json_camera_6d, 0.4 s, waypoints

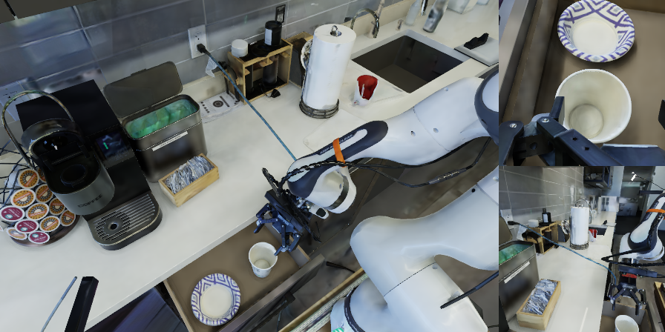R 49 236 892, -55 78 29, -65 -62 45, 88. Camera 1021, 0 -63 -77
{"arm": {"position": [0.049, 0.236, 0.892], "rotation": [-0.532, -0.053, -0.845, -0.648, -0.618, 0.446], "gripper": 0.088}}

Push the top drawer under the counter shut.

{"arm": {"position": [0.046, 0.236, 0.833], "rotation": [-0.427, 0.283, -0.859, -0.860, -0.421, 0.289], "gripper": 0.088}}
